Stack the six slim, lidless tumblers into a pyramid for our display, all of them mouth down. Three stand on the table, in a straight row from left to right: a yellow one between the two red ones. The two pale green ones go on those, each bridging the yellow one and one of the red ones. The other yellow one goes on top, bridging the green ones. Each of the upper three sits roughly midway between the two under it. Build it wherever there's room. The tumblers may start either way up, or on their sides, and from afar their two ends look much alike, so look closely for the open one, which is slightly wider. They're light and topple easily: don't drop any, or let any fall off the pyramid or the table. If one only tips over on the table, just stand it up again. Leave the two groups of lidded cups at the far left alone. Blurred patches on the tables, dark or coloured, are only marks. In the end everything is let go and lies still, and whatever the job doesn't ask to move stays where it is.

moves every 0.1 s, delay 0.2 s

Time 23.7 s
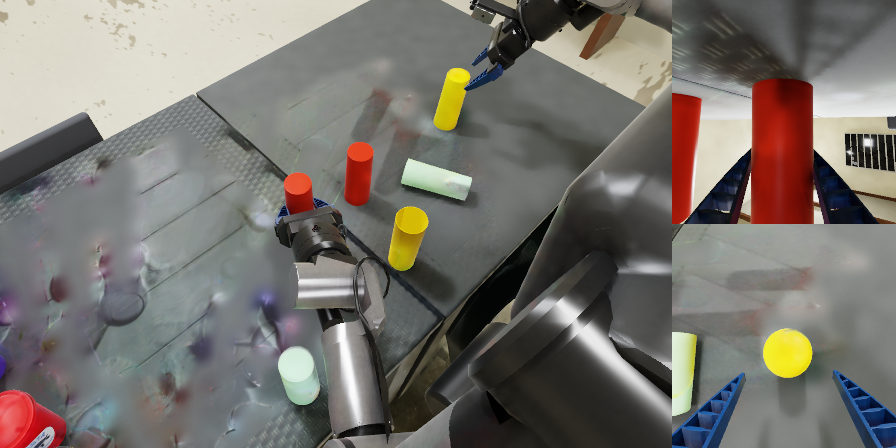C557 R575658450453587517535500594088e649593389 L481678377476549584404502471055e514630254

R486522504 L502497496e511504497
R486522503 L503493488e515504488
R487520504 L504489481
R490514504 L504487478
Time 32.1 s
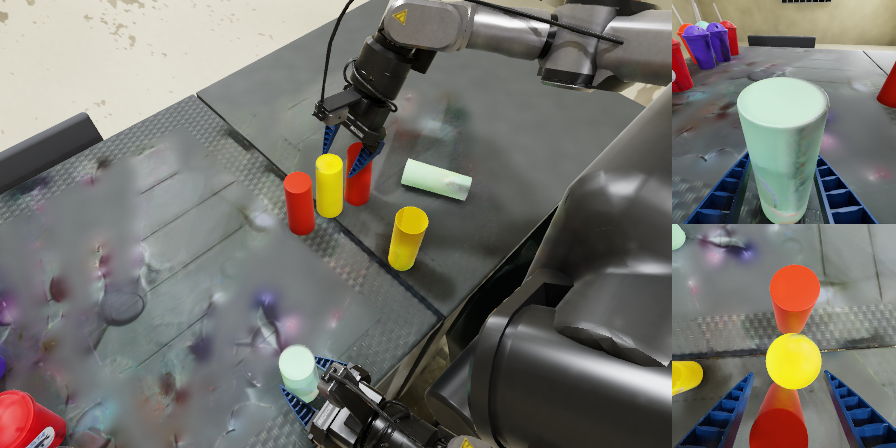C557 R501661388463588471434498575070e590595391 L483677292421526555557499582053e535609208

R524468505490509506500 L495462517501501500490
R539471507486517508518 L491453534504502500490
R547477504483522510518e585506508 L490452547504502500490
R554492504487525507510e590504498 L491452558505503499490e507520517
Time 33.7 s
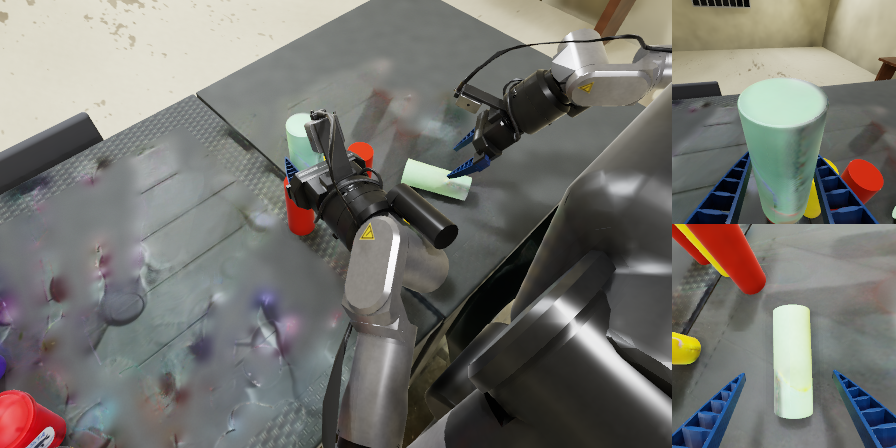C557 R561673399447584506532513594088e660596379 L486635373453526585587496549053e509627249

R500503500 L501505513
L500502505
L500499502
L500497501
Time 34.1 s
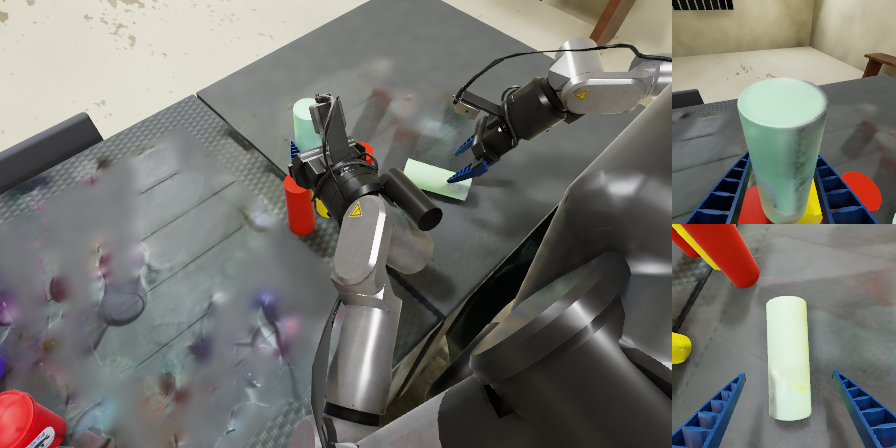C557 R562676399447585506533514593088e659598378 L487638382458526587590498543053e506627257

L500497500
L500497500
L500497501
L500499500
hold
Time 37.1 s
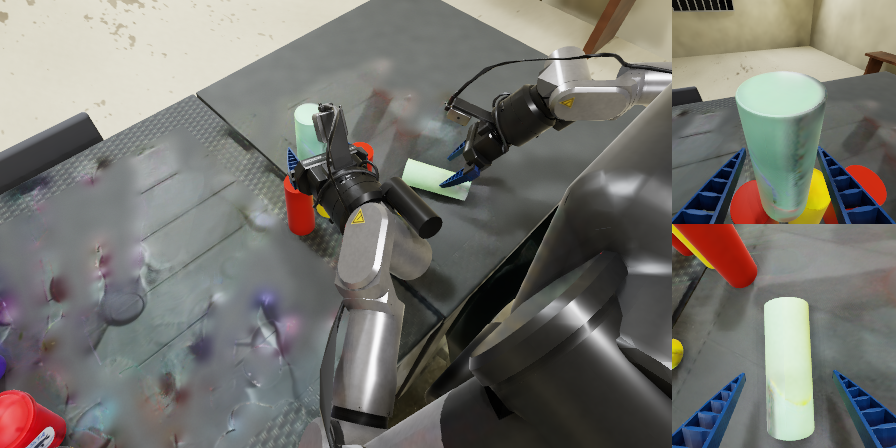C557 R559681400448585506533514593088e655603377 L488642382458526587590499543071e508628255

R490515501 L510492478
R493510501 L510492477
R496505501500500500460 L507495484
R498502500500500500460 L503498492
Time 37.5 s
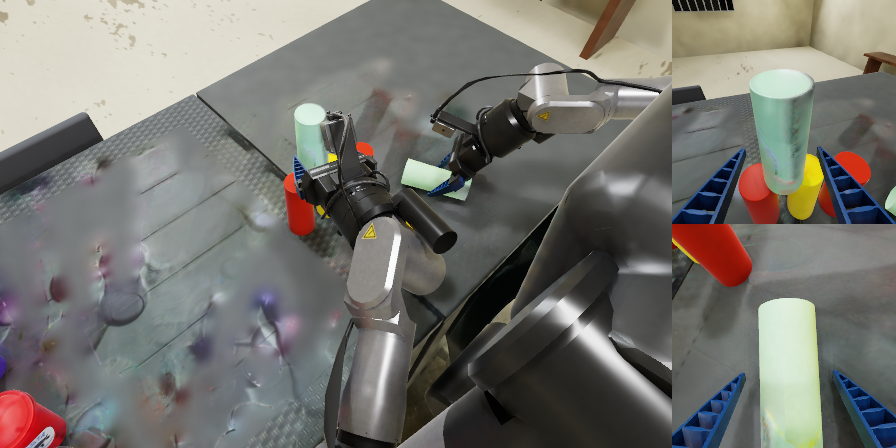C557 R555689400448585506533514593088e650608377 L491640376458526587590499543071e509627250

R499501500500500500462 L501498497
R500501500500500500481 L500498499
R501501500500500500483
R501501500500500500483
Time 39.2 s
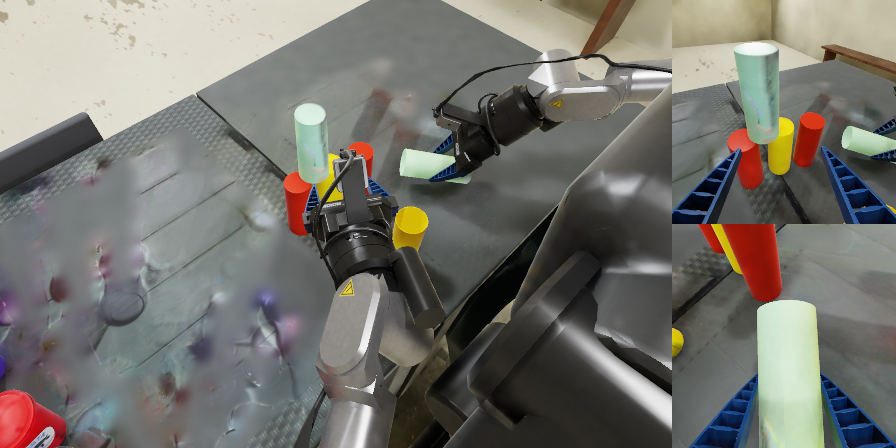C557 R550676400439579504501496600054e653600382 L503642358488529595599493515084e500613228

R484461502524465506490e497474515 L526530468507521499500
R483461503524466506490 L526532472512518500500
R481463502525466506490 L528535478514512500500
R481466502527466505490 L527535484515507500500
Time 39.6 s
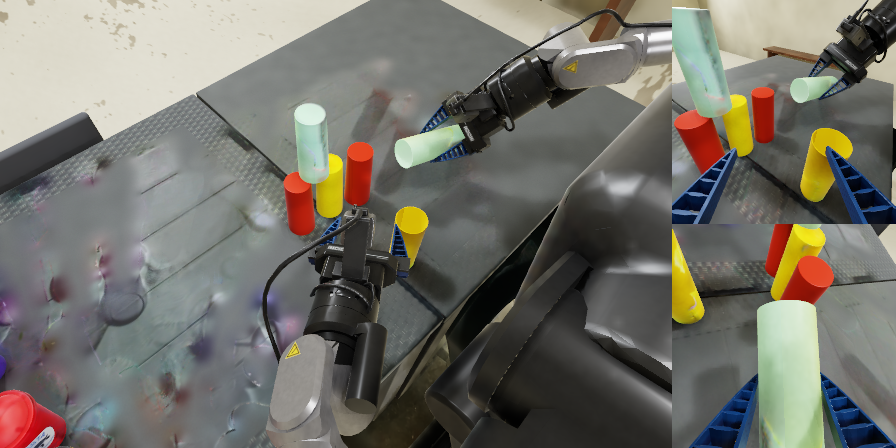C557 R545663400432573496459467585054e654588388 L513650345520523595598492481088e498604219

R481469501528467504490 L524531494512504499500
R480471501529468504490 L519527502508501499500
R478473500531469504490 L513515507504500500500
R476474498532470504490 L508508509
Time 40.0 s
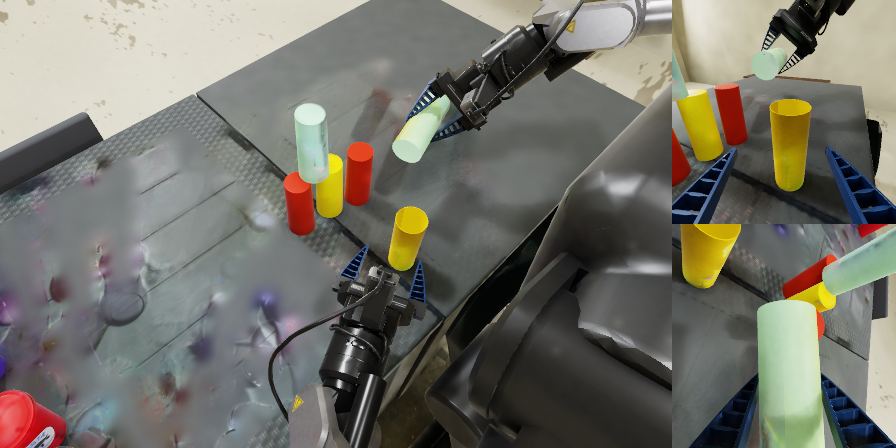C557 R538648399431571488429436528054e649582393 L526665339534502594594499466088e514618223

R474477495532470505490e484506506 L503503506
R473480494533471506490e484509504 L501501503
R471483493533473508490
R470485491534473509490
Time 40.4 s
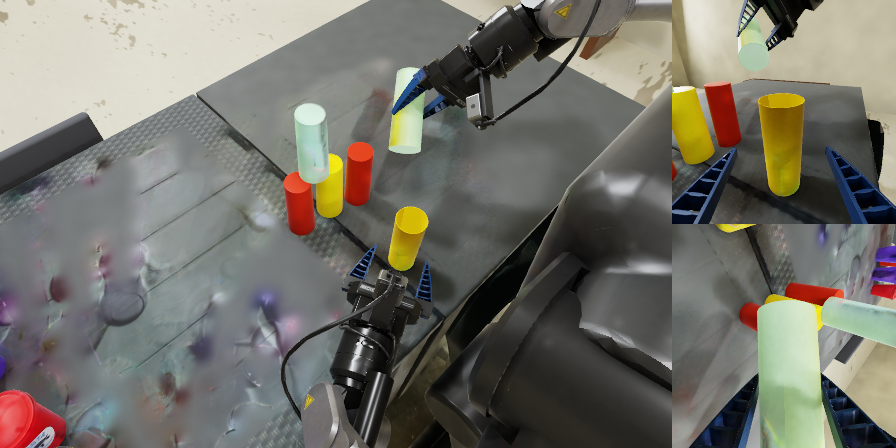C557 R529640399432573492434434463054e643582396 L529668341534500594594500466088e517622227

R469490488534473510490
R467493487533473512490
R466499486530474512490
R466504488527476512490
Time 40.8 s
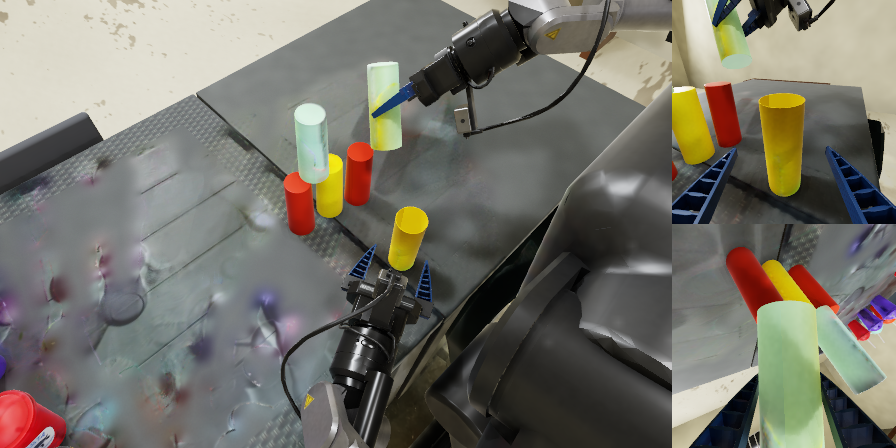C557 R517635396424565499468460414054e637586397 L529668341534500594594500466088e517622227

R470506488521481511490e483516498
R475507490516485509490e483513498
R483506493509491506490
R489505498504496503490
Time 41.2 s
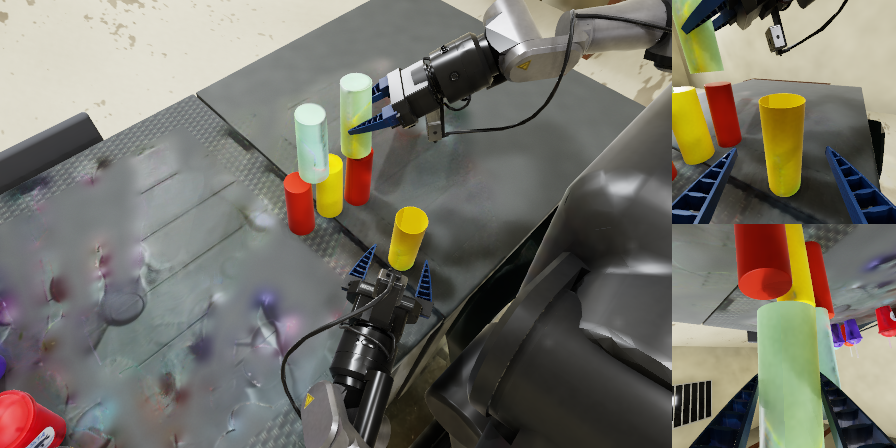C557 R504637391415552494503493400054e631591397 L529668341534500594594500466088e517622227

R494501499502498501490
R497498500
R498497500
hold
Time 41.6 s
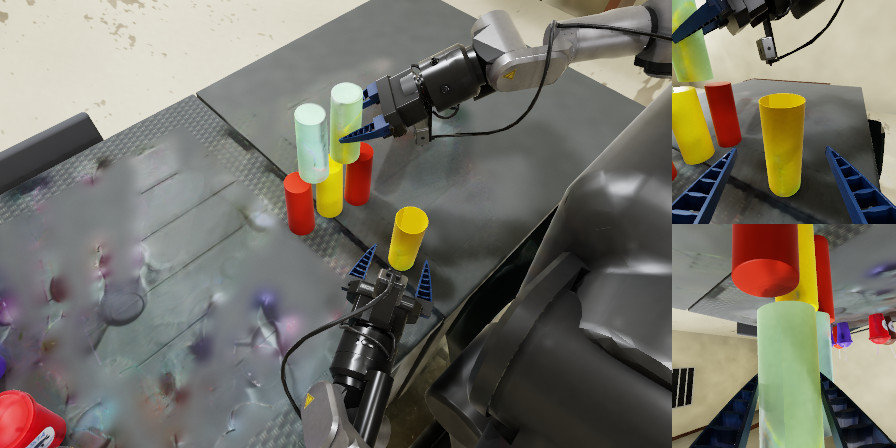C557 R501639389414550492509500400054e628593397 L529668341534500594594500466088e517622227

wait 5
R501504500
R501508500
R502510501
R502510501
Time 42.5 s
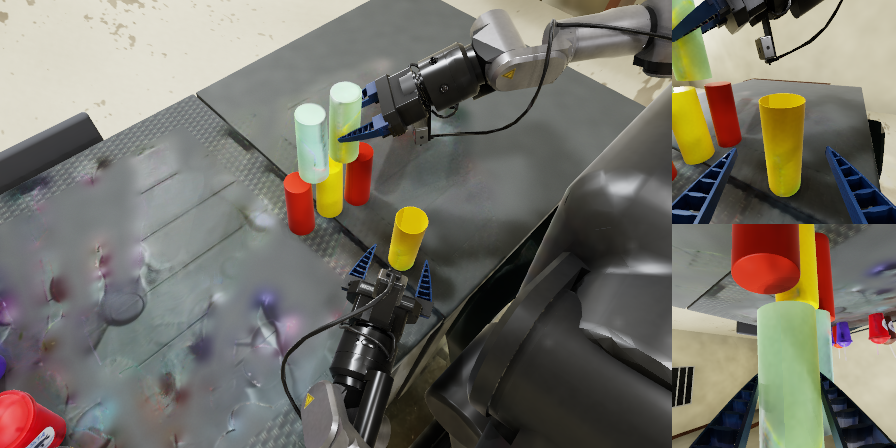C557 R501638389414550492509500400054e627593397 L529668341534500594594500466088e517622227

R501508500
R500506499
R500503500
R501503501
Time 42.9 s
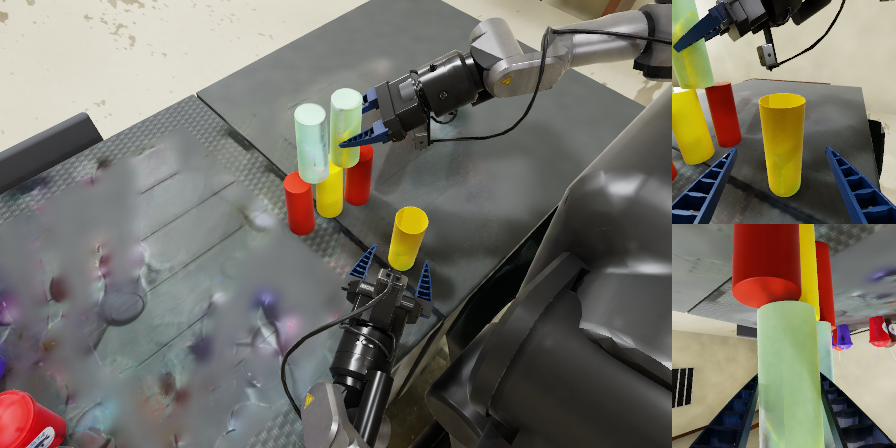C557 R501642389414550492509500400054e627594396 L529668341534500594594500466088e517622227

R502503501
R502503501
R502503501
R502503501
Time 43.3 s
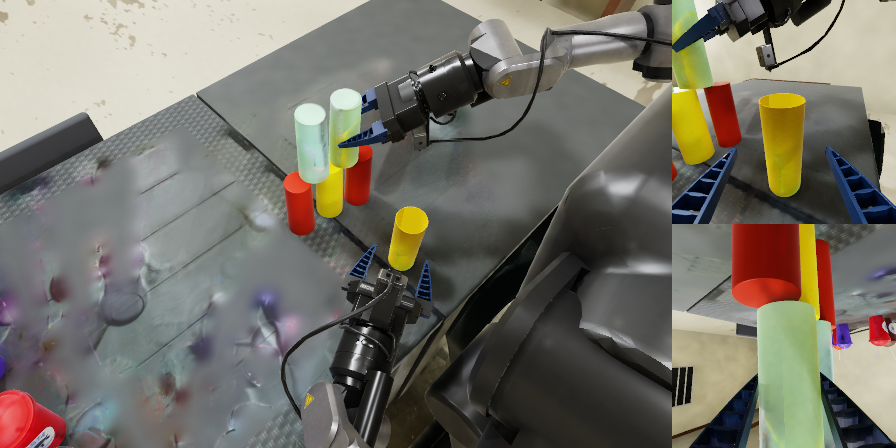C557 R501642389413549492509500400054e627595396 L529668341534500594594500466088e517622228

R501503501
R501502501
R501502500499500499518 L503500506
R501502500499500499518 L505500512
R503500501500500500514 L509499520
R503495501 L510500525500501499500
R511490500 L510499524
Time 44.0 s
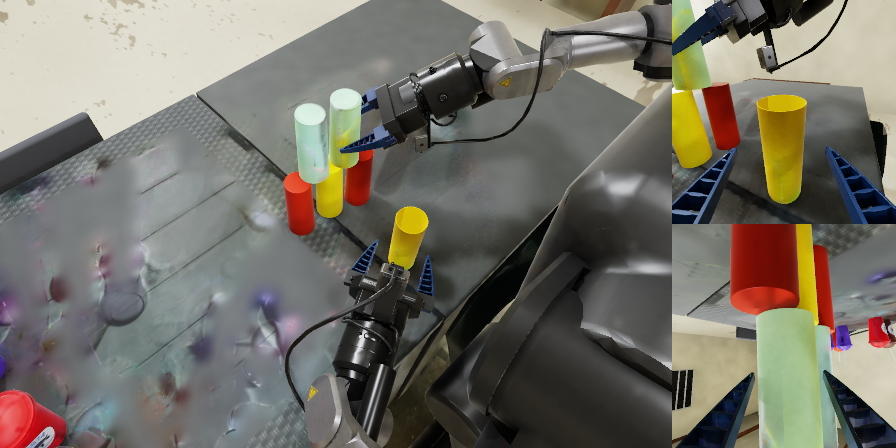C557 R501643389414550491509499400070e628594396 L530668345534501594594500466088e517623230

R518486500 L508499522
R522485502 L507499517
R522485501 L505499512
R515489501 L503500506500500500460
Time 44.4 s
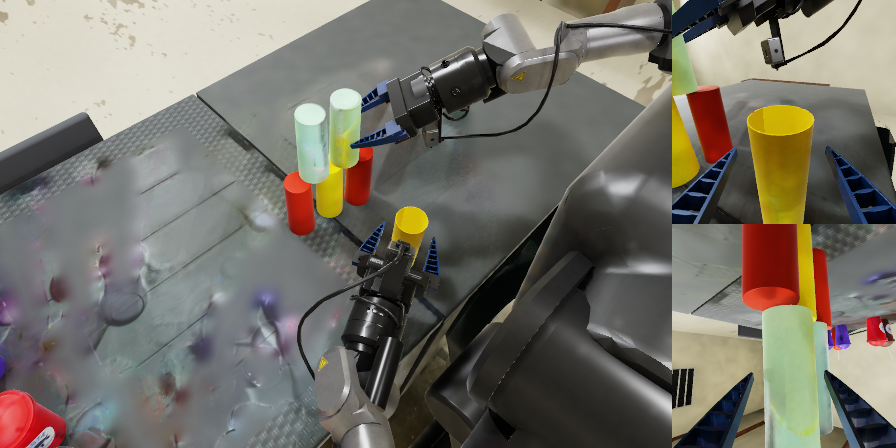C557 R507640390414550492509499400071e633591397 L534668354534500594594499466088e517626236

R507493500 L501500503500500500460
R502496498 L500500501500500500462
R500497498 L500500500500500500482
R499497499 L500500500500500500484
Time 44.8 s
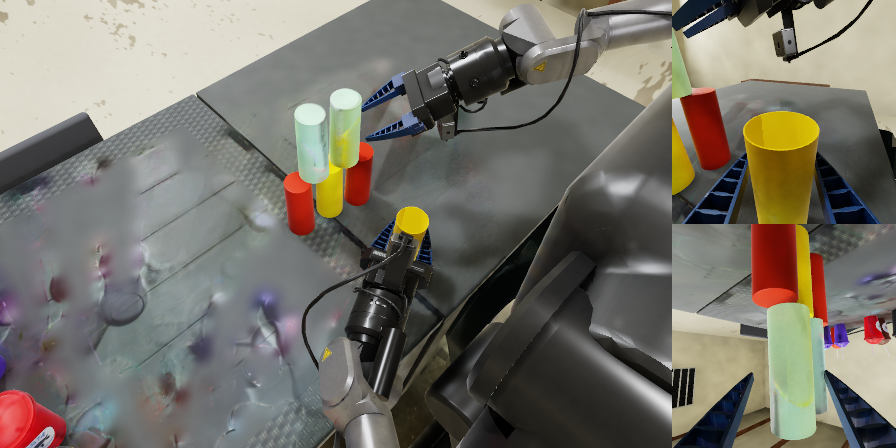C557 R512637391414550492509499400071e638586397 L535668357534500594594499466055e517627238

R499497499 L500500500500500500484
R499497499 L500500500500500500484
R499497499
R499497499
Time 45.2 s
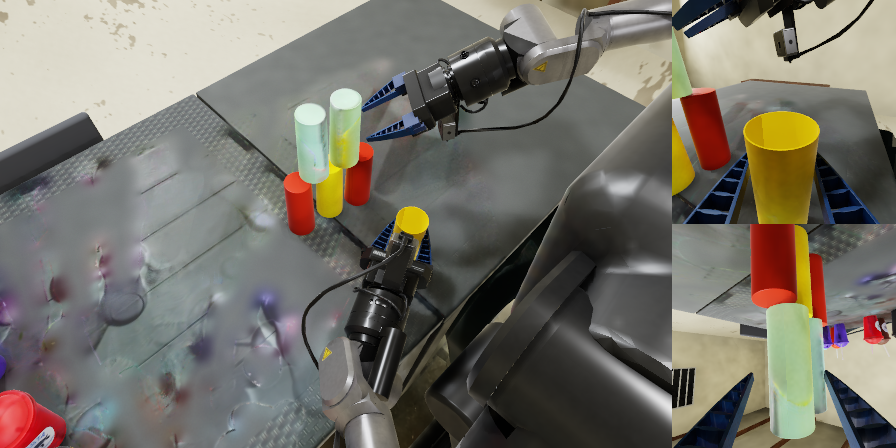C557 R513637391414550492509499400071e638586397 L535668357534500594594499466054e517627238

R499498499
hold
hold
hold
hold
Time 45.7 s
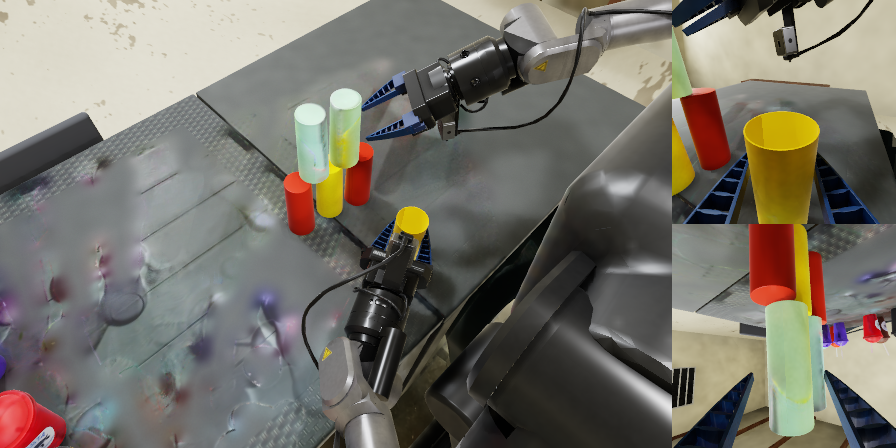C557 R512637390414550492509499400071e638585397 L535668357534500594594499466054e517627237

R505498504501501498500 L500497500500500501490
R511497507501501496500 L500493500
R524497519502502488500 L497482501502496515490
R534497528504503481500 L493474502504493528490
R539495534505502480518 L491466502507492535490
R541497533503500480518 L490465501508491539490
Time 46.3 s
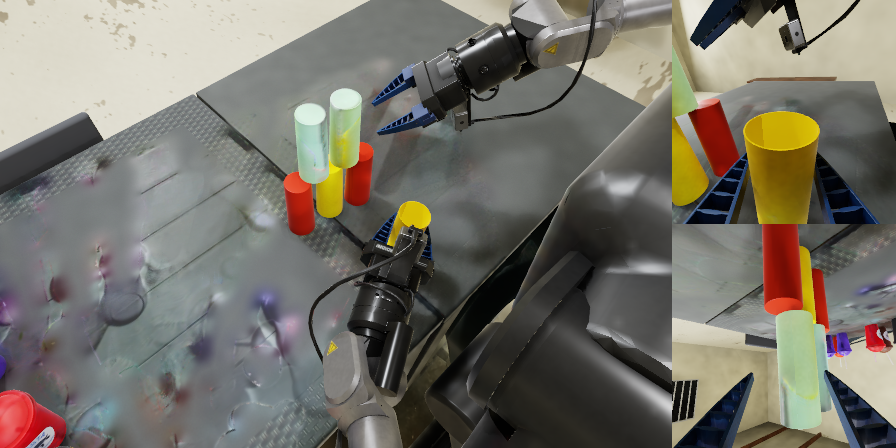C557 R518636394418557493507499400071e640580398 L534665357532503595594509468054e517626235

R535500530500500485510 L490464499509491540490
R527500524499499491500 L489465498510492541490
R519502516499499496500 L488466499511494541490
R512501511500500498500e505502498 L487466499512495540490
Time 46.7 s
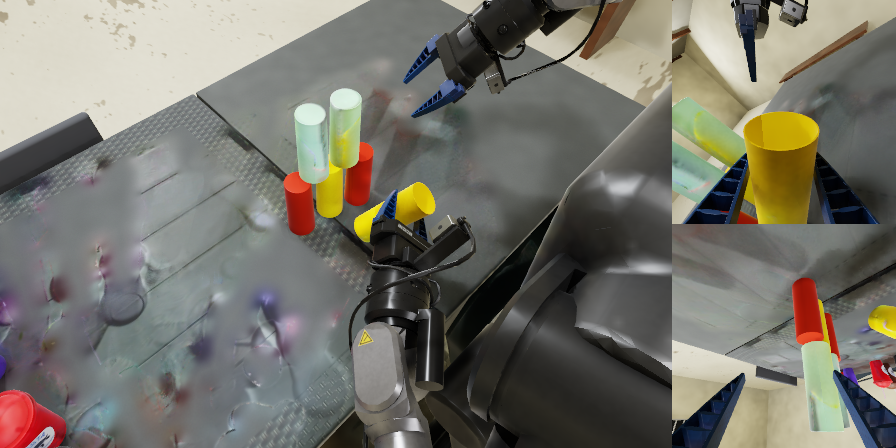C557 R534636406437578495508500400088e643567399 L530649358515506599571569485054e525623226

R506502505e503504498 L486466500512497540490e536505503
R502502502 L485467501511497540490e529505507
R501502501 L483468503510498542490
R501502501 L483468505510500542490
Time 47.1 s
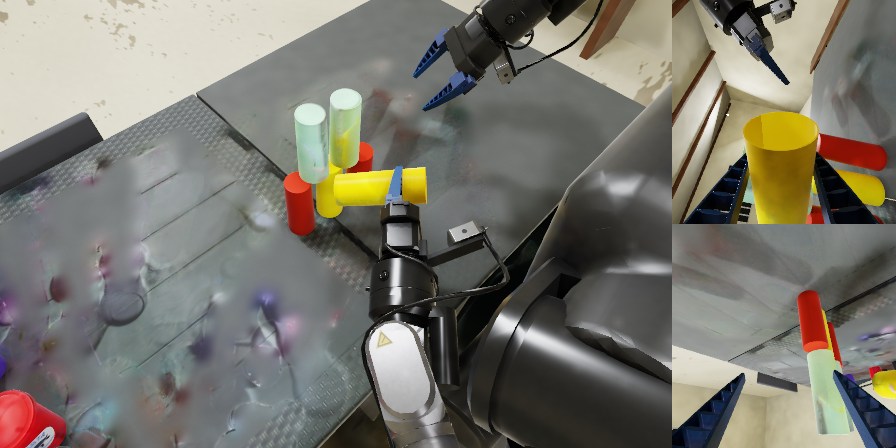C557 R538635410440579494509500400088e644566399 L526636358510497599525597500054e536624225

L481467508509501542490
L480467511507501542490
L479468515505500543490
L478469518504500543490
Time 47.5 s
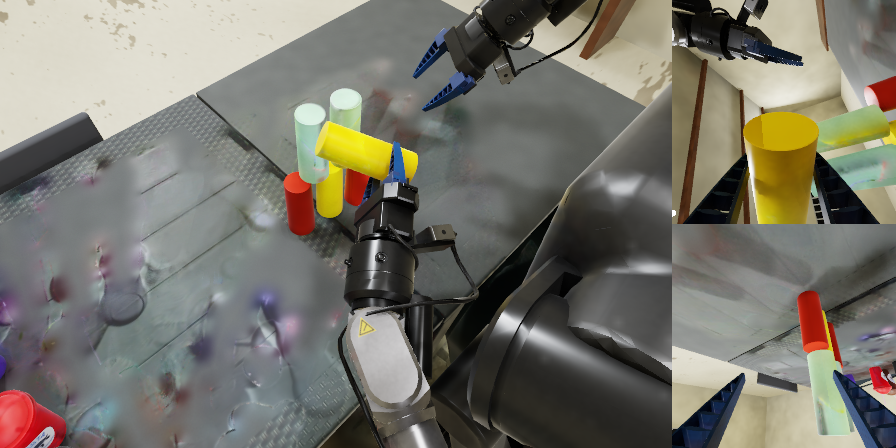C557 R539636410440580494509500400088e644566399 L518622361514491599457589514054e533627230

L476470524503498542490
L473472529502496541490e460498530
L474477535501495537490e471502539
L473482540501494534490
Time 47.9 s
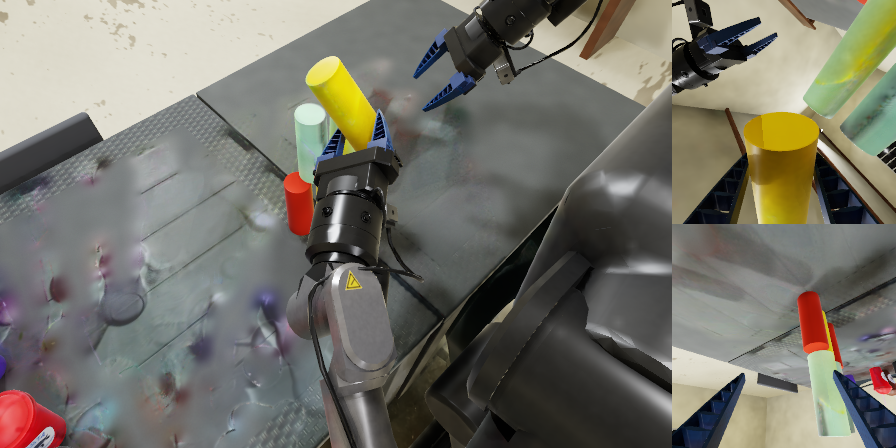C557 R539636410440580494509500400088e644566399 L508611369515497599413547515054e516626237

L480492537502496524490
L486501533501497516490
L493507522500498508490
L499505512
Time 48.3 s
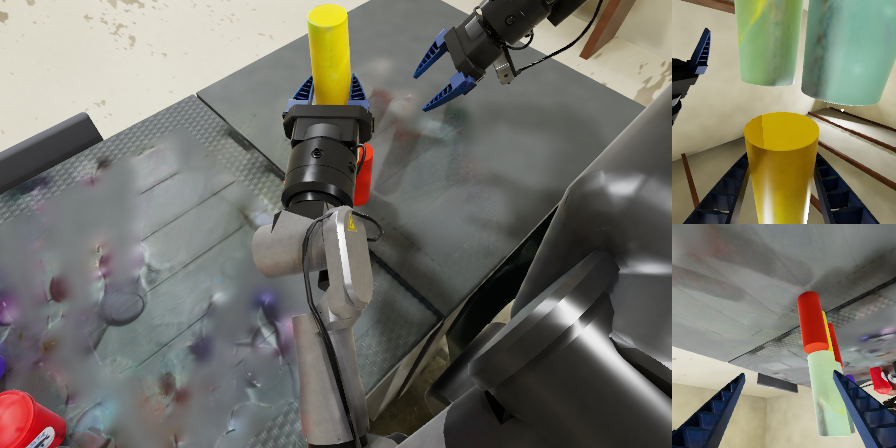C557 R539636410440580494509500400088e644566399 L498606384508501600401506508054e507626251

L501504504
hold
hold
hold
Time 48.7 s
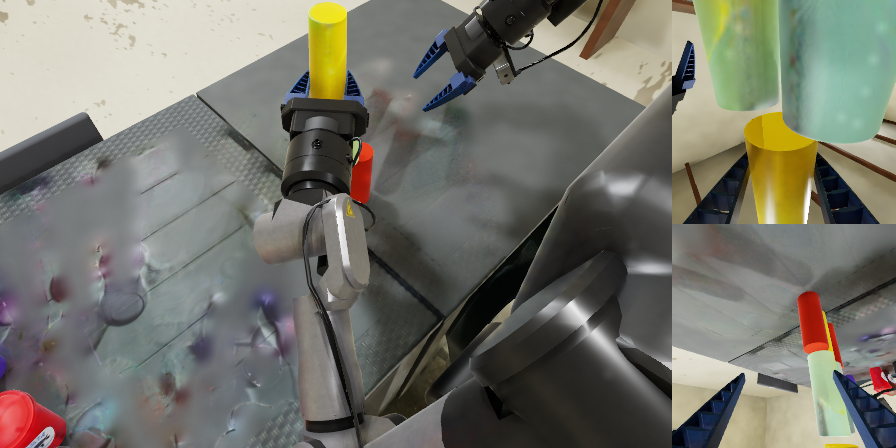C557 R539636410440580494509500400088e644566399 L497609389507502600400502507054e506626256

L500503500
L500506500
L499510500500500499490
L500510499
L500509499
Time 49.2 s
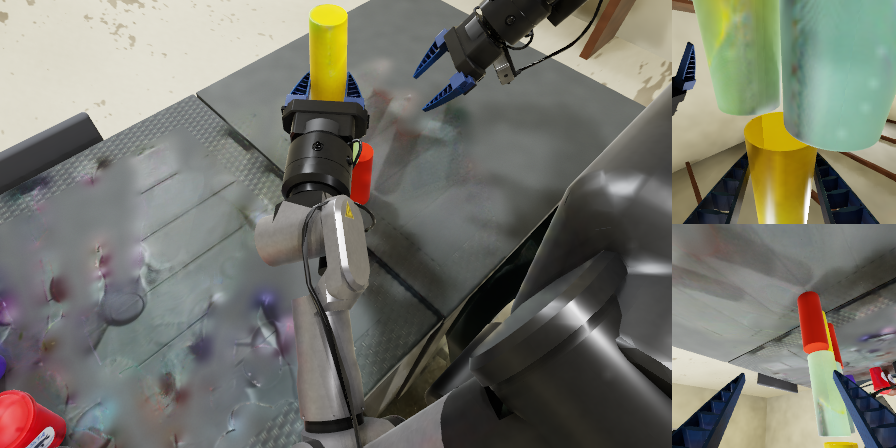C557 R539636410440580494509500400088e644566399 L497610389507501600400502507054e505626256

L499507499
L499504499
L499502500
hold
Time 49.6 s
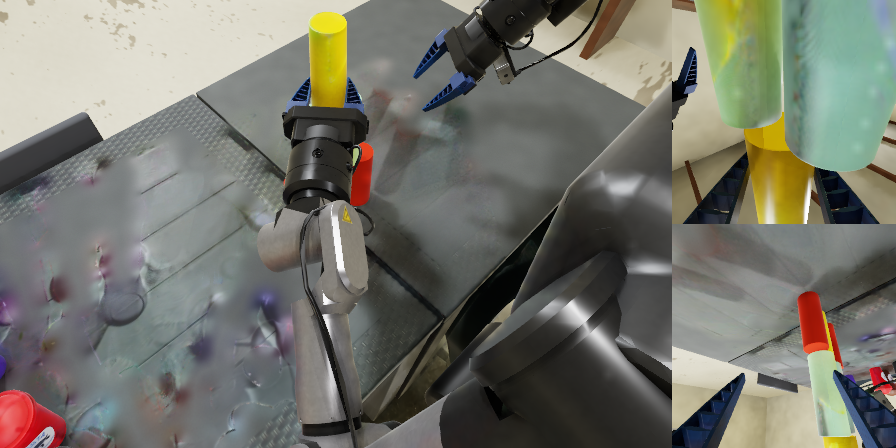C557 R539636410440580494509500400088e644566399 L497612389507500600400503507054e505626255

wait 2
L500501500500500500519
L500501500500500500519
L500501499500500500514
hold
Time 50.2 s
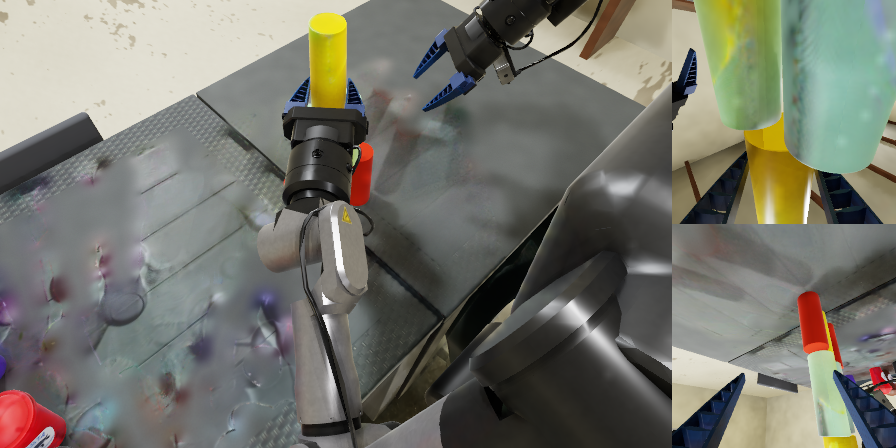C557 R539636410440580494509500400088e644566399 L497612389507500600400503507058e505626255

hold
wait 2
L500500498
L500500495
L498500484
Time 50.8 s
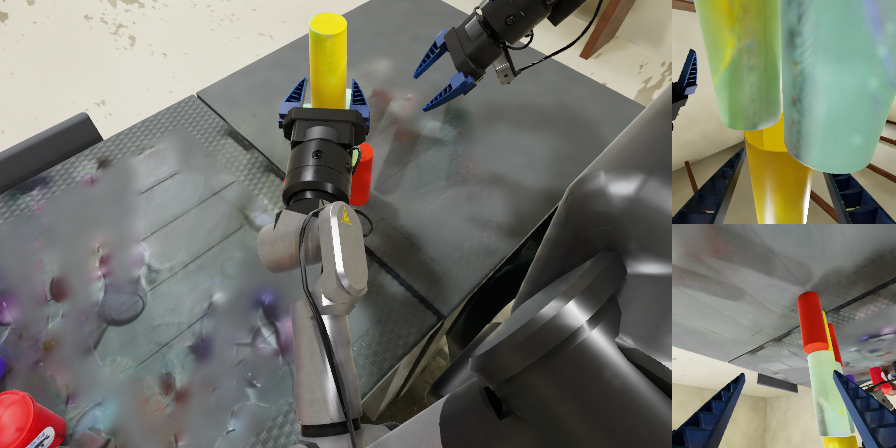C557 R539636410440580494509500400088e644566399 L497612388507500600400503507072e504625254

L497500475
L496501463
L495501454
L495502454499500500530
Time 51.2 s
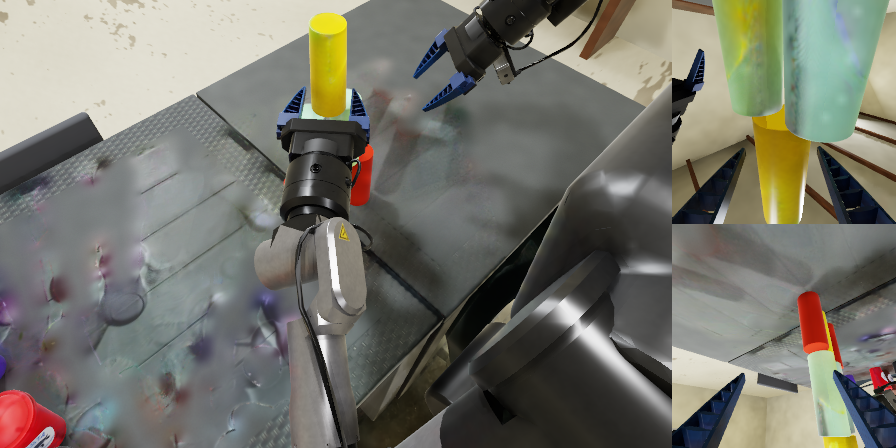C557 R539636410440580494509500400088e644566399 L497612381508500600400503508072e503623246

L497503458499500500530
L497501468500499500517
L496501477
L498500488e526512497
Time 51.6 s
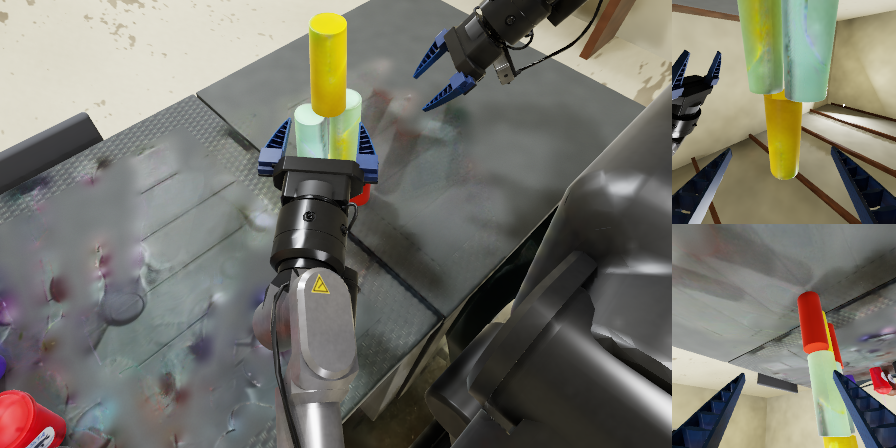C557 R539636410440580494509500400088e644566399 L495612363508500600400501508100e504617229

L498500495e520512503
L498499499
hold
hold
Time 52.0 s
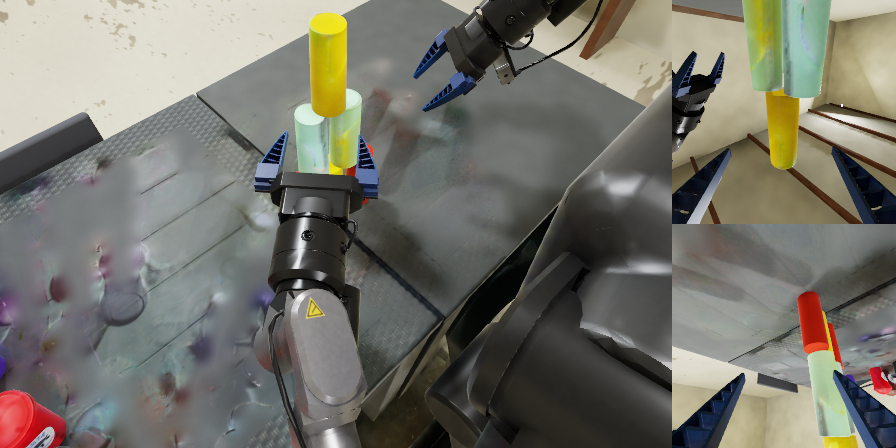C557 R539636410440580494509500400088e644566399 L495613359507500600400502507101e513620227

hold
hold
hold
hold
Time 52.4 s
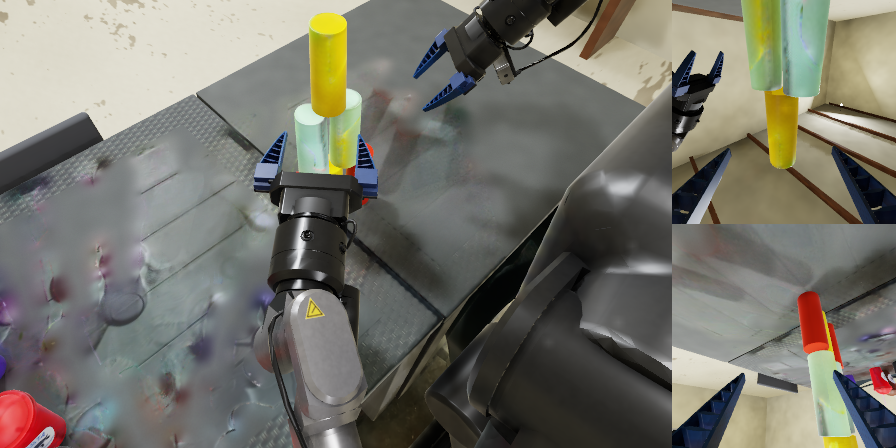C557 R539636410440580494509500400088e644566399 L495612359507500600400502507101e513620227

hold
hold
hold
hold
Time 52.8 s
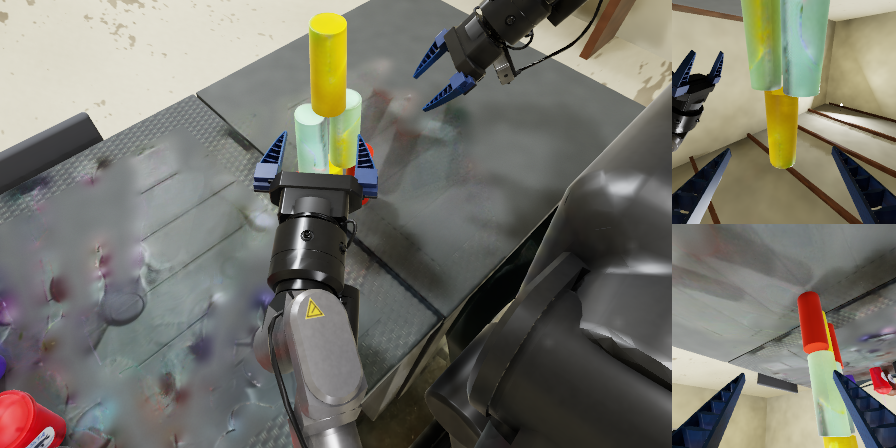C557 R539636410440580494509500400088e644566399 L495612359507500600400502507101e513620227

hold
hold
hold
hold
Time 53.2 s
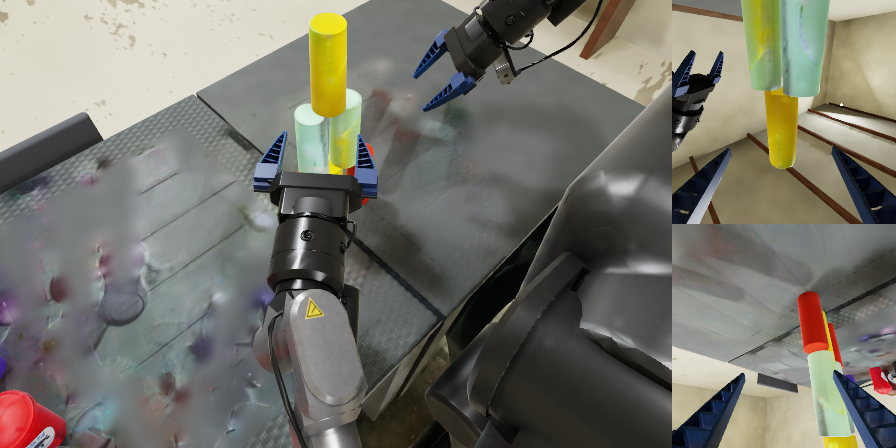C557 R539636410440580494509500400088e644566399 L495612359507500600400502507101e513620227

done
